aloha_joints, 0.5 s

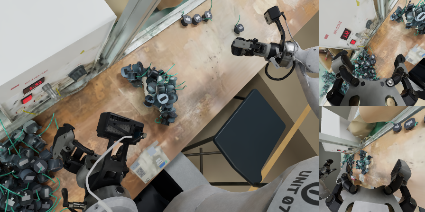R joints -121 -67 133 -106 -2 -17 59, 290 -418 162, 76 42 -49, -11 -67 -74, 120. L joints 97 -66 -72 -138 77 -23 -66, 335 106 231, 57 -42 -71, -76 -61 -25, 120. Camera 358 199 764, -10 -43 -90, -61 -68 40
[1.690, -1.149, -1.255, -2.403, 1.346, -0.394, -1.146, 1.00, -2.119, -1.178, 2.314, -1.846, -0.032, -0.292, 1.035, 1.00]

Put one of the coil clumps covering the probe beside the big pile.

[1.306, -1.238, -0.935, -2.249, 1.226, -0.335, -1.528, 1.00, -2.064, -1.156, 2.338, -1.550, 0.246, -0.254, 1.172, 1.00]
